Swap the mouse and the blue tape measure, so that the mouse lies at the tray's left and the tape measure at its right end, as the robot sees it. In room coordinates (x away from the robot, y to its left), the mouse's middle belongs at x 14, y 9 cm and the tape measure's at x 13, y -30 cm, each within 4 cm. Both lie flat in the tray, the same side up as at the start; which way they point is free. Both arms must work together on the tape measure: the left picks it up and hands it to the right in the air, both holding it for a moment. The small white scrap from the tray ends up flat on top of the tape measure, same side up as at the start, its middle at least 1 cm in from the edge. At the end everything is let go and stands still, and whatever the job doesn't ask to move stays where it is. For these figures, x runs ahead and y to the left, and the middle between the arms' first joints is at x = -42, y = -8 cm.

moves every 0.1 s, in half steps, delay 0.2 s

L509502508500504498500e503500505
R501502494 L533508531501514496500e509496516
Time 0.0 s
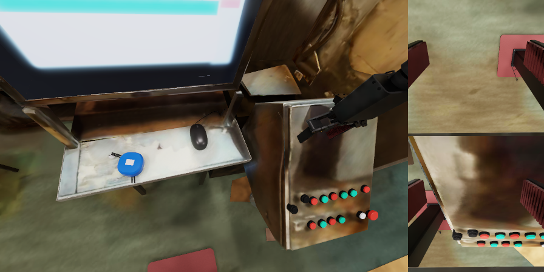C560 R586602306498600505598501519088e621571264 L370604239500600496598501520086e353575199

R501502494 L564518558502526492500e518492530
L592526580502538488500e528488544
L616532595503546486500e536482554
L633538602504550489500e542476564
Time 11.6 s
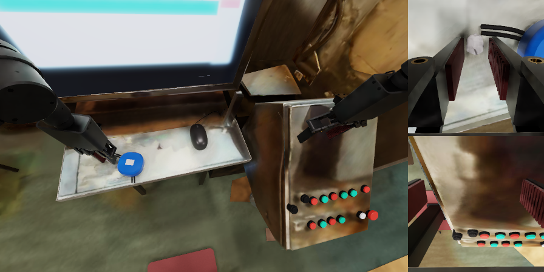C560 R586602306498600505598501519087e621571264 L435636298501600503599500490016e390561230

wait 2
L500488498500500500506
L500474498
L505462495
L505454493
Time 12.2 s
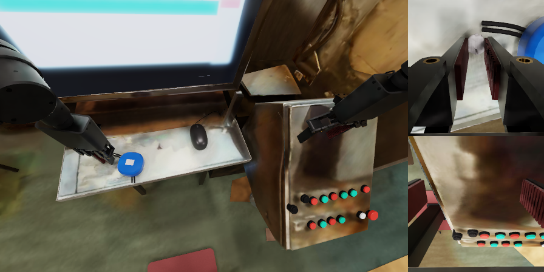C560 R586602306498600505598501519087e621571264 L434634297500600503599500490016e390560231

L505454493
L505454493
L505474495
L502492500
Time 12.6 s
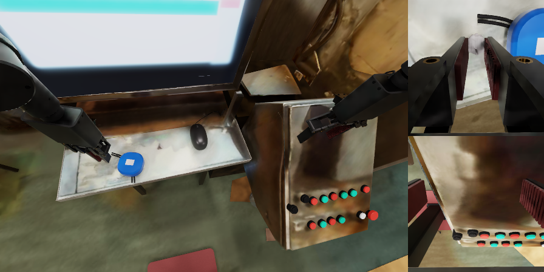C560 R586602306498600505598501519087e621571264 L435625295500600503599500490016e389558232

hold
hold
L513500498504500499500
L523500496508500500500
L527502495508500500500
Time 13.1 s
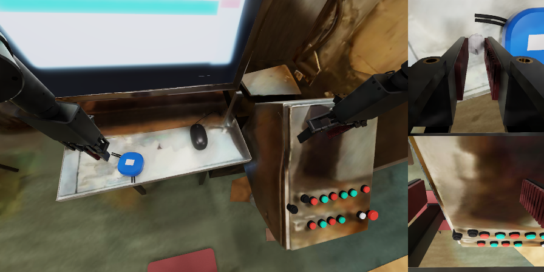C560 R586602306498600505598501519087e621571264 L436623295500600504600500490016e389558232

L527502495508498500500
L527502495510498500500
L527502495511500498500
L528502493509500498500
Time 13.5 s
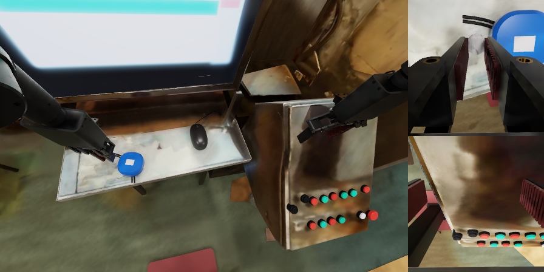C560 R586602306498600505598501519087e621571264 L441623295500599511600501492016e390561230

L526502493508498500500
L527502495510498500500
L529502496510500500500
L529502496508500500500
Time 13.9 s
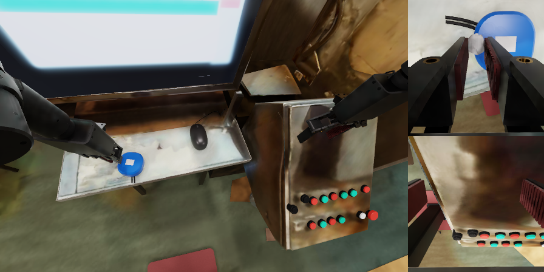C560 R586602306498600505598501519087e621571264 L447624294501598518600500494016e391564228

L527502495508500500500
L521508496506500499500
L515512497504500499500
L509512498
